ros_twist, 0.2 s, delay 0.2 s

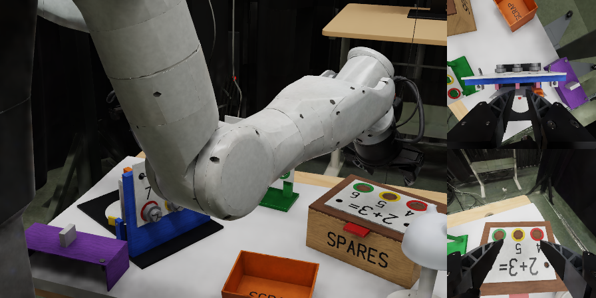R 495 -446 152, 57 -22 -79, -36 -93 1, 69. L 398 -35 183, -6 -9 -99, -86 51 0, 20. Camera -434 -465 611, 86 30 -42, 33 -94 0

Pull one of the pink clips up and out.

right_twist: {linear: {x: 0.014, y: 0.005, z: -0.018}, angular: {x: 0.02, y: 0.05, z: 0.02}}
right_gripper: {position: 0.070}
left_twist: {linear: {x: 0.004, y: -0.013, z: -0.003}, angular: {x: 0.01, y: -0.01, z: 0.10}}
left_gripper: {position: 0.019}
